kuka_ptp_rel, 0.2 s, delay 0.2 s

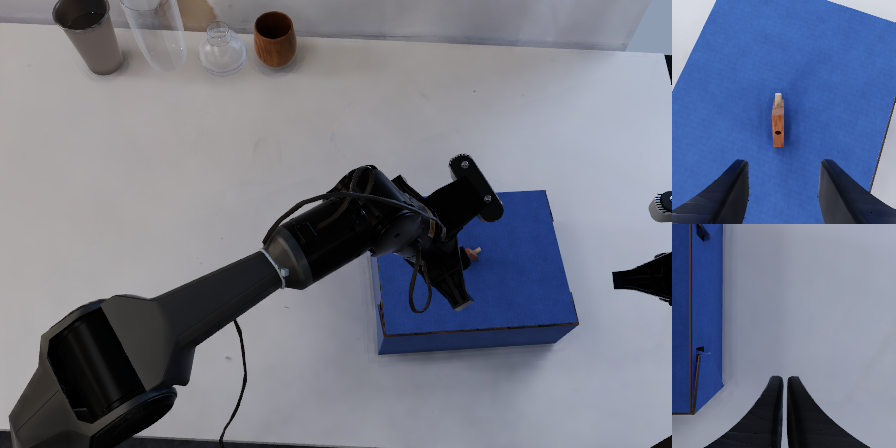R joints -33 79 -58 14 59 -39, 285 -382 169, 33 4 -94, 12 -99 -1, 2. L joints -56 114 -105 -8 54 12, 298 -127 188, 23 -44 -87, -89 -45 -1, 38. Camera -3 3 857, 44 1 -90, 5 -100 2

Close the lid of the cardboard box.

END
